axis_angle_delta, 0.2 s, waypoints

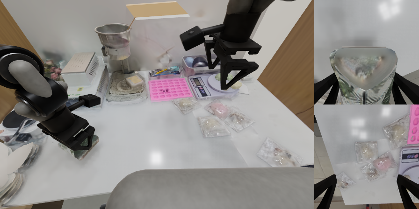R 350 -103 241, 0 0 -100, 100 2 0, 89. L 251 288 84, -1 0 -100, -45 -89 0, 71. Base. Camera 67 59 427, 69 -1 -72, -2 -100 0

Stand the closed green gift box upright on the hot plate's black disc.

right position: 0.0 0.0 0.0; rotation: 0.78 -0.46 0.42 0.1; gripper: 8.9
left position: 0.2 -0.1 0.8; rotation: -0.12 -0.99 -0.06 0.5; gripper: 6.9
base: 0.0 0.0 0.0
